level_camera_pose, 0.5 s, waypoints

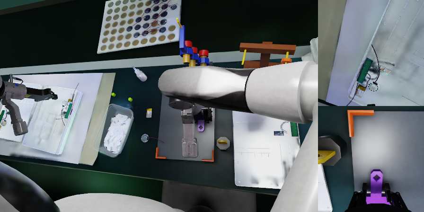R -122 750 214, 0 100 -3, -100 0 9, 36. L -706 675 350, 14 97 21, -97 18 -15, 0. Camera 773, -32 89 33, 94 34 0
R470688304500600497400500509036 L324669337514597521403518485000

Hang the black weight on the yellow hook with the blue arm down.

R470679303499600496400500510036 L362664344529595512424530443000
